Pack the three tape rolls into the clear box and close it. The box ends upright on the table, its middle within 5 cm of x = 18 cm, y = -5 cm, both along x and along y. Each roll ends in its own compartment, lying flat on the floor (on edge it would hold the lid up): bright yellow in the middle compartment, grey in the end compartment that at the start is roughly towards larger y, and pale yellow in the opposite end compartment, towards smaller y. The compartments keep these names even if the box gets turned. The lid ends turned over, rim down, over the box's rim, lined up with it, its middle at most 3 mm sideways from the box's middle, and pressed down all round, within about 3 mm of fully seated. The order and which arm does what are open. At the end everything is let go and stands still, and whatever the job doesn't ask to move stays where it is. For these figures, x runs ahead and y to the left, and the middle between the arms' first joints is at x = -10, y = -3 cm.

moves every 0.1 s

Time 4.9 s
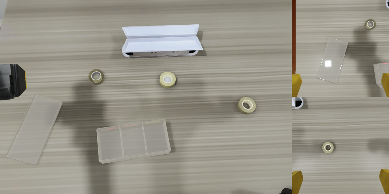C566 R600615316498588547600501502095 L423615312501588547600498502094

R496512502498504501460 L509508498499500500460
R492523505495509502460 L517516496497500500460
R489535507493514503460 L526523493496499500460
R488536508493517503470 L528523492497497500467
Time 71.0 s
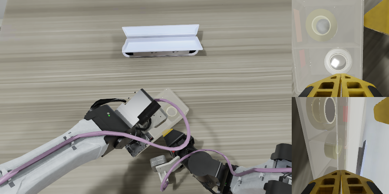C566 R514679300442536573476407527000 L498672297522596517562500422000

R511495484497501498500 L525498534
R520489479495501497500 L524499534
R527486479494502496500 L523500533
R533486488493503494540 L516505524
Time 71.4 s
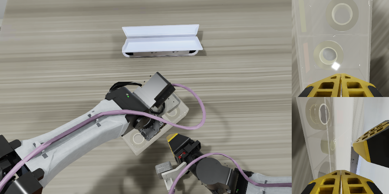C566 R517673295440536571477407528000 L505673306523596518562500422000

R536489493492503491540 L509510515
R538494495491503488540 L502514507
R539498494490502486540 L500515506
R537499493489501486540 L499512505
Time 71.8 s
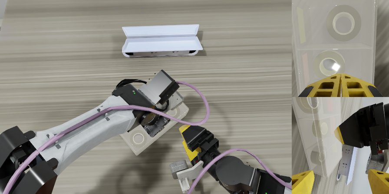C566 R527662294443540572476408532074 L508676309523596519562501422000

R535495493489500487528 L498510503
R525500494491500489512 L497507503
R516508494492499491500 L497505503
R508514494494499492500 L496494502500500499500
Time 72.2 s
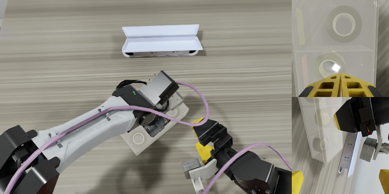C566 R533659293445547570471412537094 L509676309523595519562501422000

R506511496495500494500 L496483502
R503504497497500497500 L495471499501500498540
R502500498 L495459497502500496540
R500496499 L494450495504500495540
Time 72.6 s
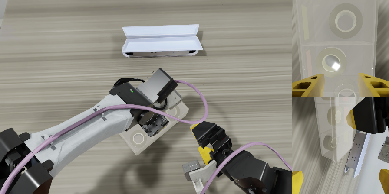C566 R534663292448552567466415540094 L507672309523595519562501422042

R499495500 L493447494504501494540
R499496501 L492449492503501495540
L490453490502501495529
L492466492501501497513
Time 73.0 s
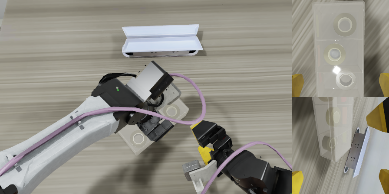C566 R534662292448552567467415540094 L505660308527594523562501422089

L492468492501500497505
L493469493501500497500
L494468493502501496500
L496472495502501496500
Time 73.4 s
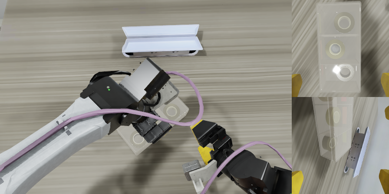C566 R534662292448552567467415540094 L503653305527593523562501422093

L496474495502501496500
L497477496501500496500
L497477496501500496500
L497476496502500496500
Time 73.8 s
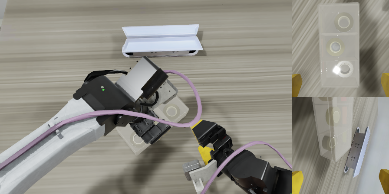C566 R534662292448552567467415540094 L502650305528593524562501422093

L497476497502500496500
L497476497502500496500
L498476497502500496500
L498479497502501496500
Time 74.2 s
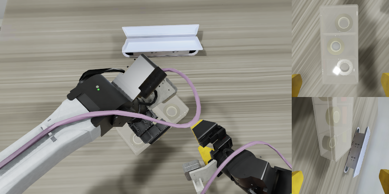C566 R534662292448552567467415540094 L502647304528593524562501422093

L498482498502500496500
L499485498501500496500
L499486499501500496500
L499486499501500496500
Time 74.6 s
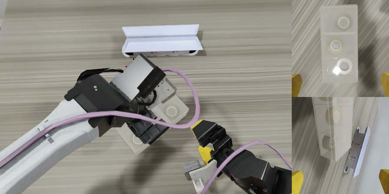C566 R534662292448552567467415540094 L501646304529593524562501422093

L500486499502500496500
L501487499502501497500
L501491499
L501497500
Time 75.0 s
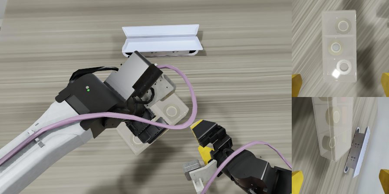C566 R534662292448552568467415540094 L501642304532591526562500422093

hold
L499502500
L500502500
hold
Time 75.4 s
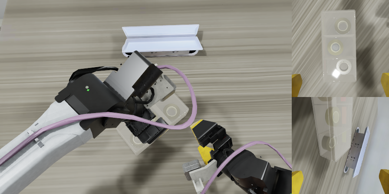C566 R534662292448552568467414540094 L501642303532591525562500421093

hold
hold
hold
hold
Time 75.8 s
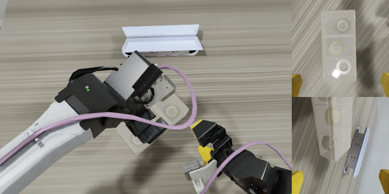C566 R534662292448552568467414540094 L501642303532591525562500421093

hold
hold
hold
hold
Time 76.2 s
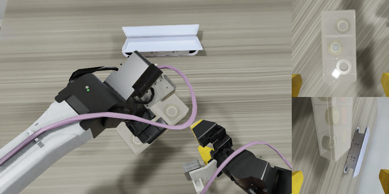C566 R534662292448552568467414540094 L501642303532591525562500421093

hold
hold
hold
hold
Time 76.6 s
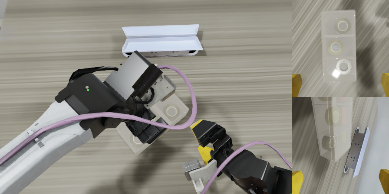C566 R534662292448552568467414540094 L501642303532591525562500421093

done
